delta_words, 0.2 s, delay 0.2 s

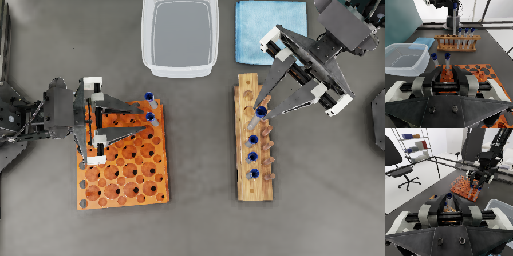R 98 484 126, -72 25 -65, -67 2 74, 14. L -118 594 133, 94 32 10, 10 4 -99, 24. Camera 688, -2 98 19, 100 3 0

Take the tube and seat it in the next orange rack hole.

R left 70 up 22 near 14 tipaway 1 ccw 2 close 14 L right 26 up 85 near 12 tipnear 1 tipright 1 open 7
